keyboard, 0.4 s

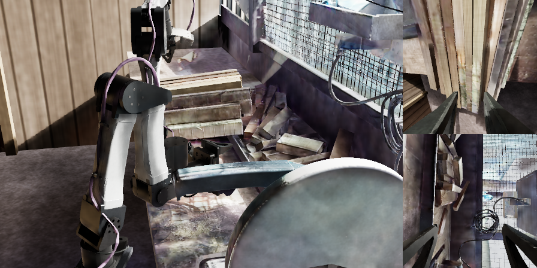R 65 516 1029, 76 4 65, 2 -100 4, 82. L -118 358 1537, 10 94 32, 8 31 -95, 34. Camera 665, 0 39 92, 100 0 0

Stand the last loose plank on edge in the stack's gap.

R> r1 L> f1 x1
